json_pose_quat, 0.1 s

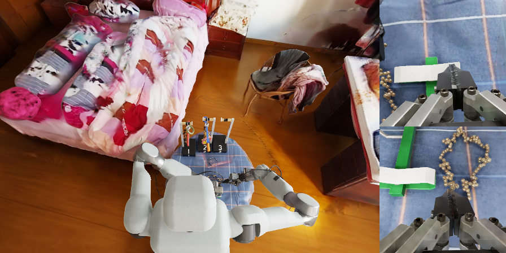R 327 -225 23, 0 72 -69, 100 0 -1, 4. L 235 -193 37, -1 -50 -86, -100 2 0, 0. Camera -100 -13 1442, 53 2 -84, 2 -100 -1
{"right": {"position": [0.327, -0.225, 0.023], "rotation": [0.280, -0.653, -0.648, -0.275], "gripper": 0.004}, "left": {"position": [0.235, -0.193, 0.037], "rotation": [0.187, 0.676, -0.689, 0.182], "gripper": 0.000}}

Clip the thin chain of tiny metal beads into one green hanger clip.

{"right": {"position": [0.327, -0.223, 0.025], "rotation": [0.287, -0.638, -0.663, -0.269], "gripper": 0.000}, "left": {"position": [0.234, -0.193, 0.031]}}
